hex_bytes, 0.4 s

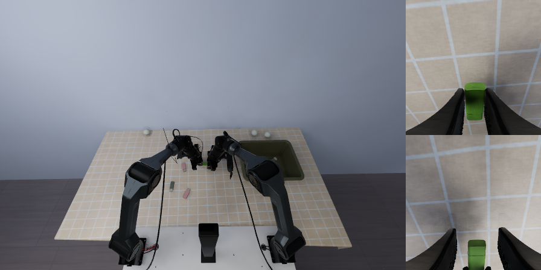R 29 833 457, -28 96 1, -3 0 -100, 41. L -22 823 460, 34 94 2, 5 -4 100, 17. Camera 866, -1 78 62, 100 1 0

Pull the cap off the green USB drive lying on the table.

7F98008077E980E808FFF7FC8037F77F58017FDFFF
